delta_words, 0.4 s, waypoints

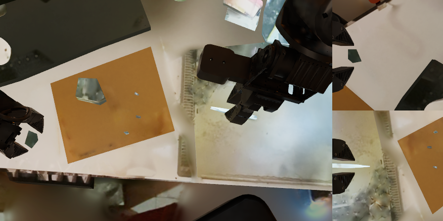R 138 717 234, -17 99 4, 20 -1 98, 23. L -276 722 173, 0 100 1, 55 -1 83, 41. Camera 750, 0 95 30, 100 0 0

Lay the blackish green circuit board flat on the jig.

R down 1 close 1 L left 4 down 4 tipnear 1 close 1
